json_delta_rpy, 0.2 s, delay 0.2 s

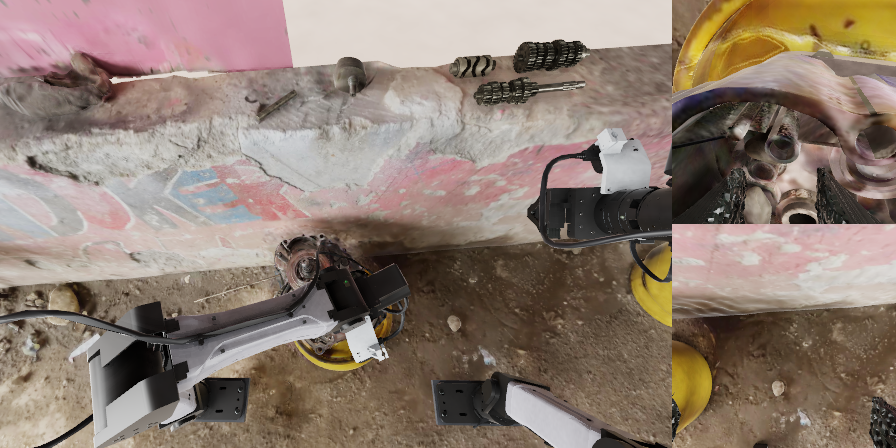R 276 -344 560, 50 -1 -87, 1 -100 2, 94. L 176 -32 306, 16 -12 -98, -35 92 -17, 36. Camera 51 1 966, 45 2 -89, 1 -100 -1

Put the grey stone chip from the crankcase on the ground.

{"left": {"position": {"x": 0.8, "y": -1.3, "z": -3.8}}}
